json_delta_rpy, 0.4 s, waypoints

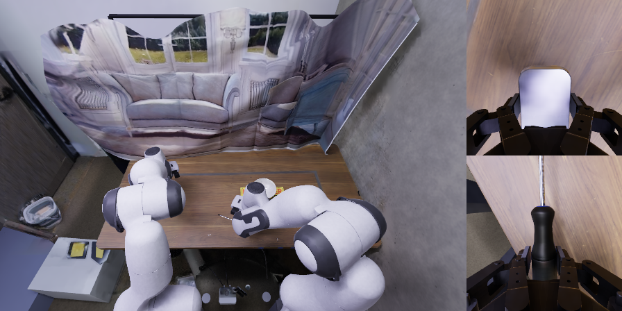R 367 -52 95, -3 6 -100, 90 -43 -5, 32. L 594 378 88, 2 -2 -100, -91 -42 -1, 59. Camera -112 29 1153, 67 -1 -74, -2 -100 0

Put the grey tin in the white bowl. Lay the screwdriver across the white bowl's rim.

{"right": {"position": {"x": -1.2, "y": -180.5, "z": 52.8}, "rotation": {"roll": -3.2, "pitch": -1.7, "yaw": 1.5}, "grip": 0.00}, "left": {"position": {"x": -6.2, "y": -167.1, "z": 42.2}, "rotation": {"roll": 1.0, "pitch": 1.6, "yaw": 0.5}, "grip": 0.23}}
